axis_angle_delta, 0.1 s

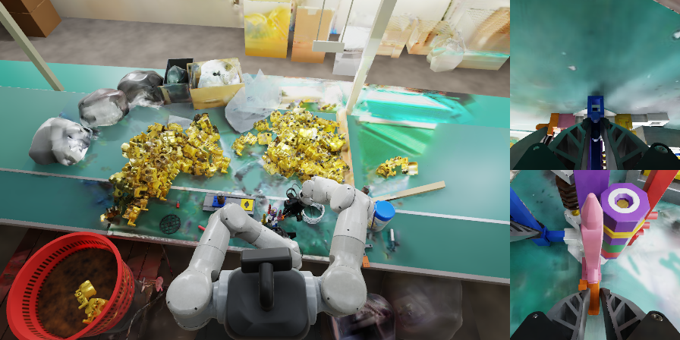R 435 -142 22, -11 49 -87, 98 21 0, 12. L 360 -84 37, 69 16 -71, -22 98 1, 8. Camera -119 31 1310, 54 -2 -84, -5 -100 -1

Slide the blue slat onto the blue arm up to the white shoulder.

right rotation: -0.46 -0.87 0.19 0.1; gripper: 0.0
left position: 0.4 0.0 0.0; rotation: -0.71 -0.55 0.44 0.1; gripper: 0.0
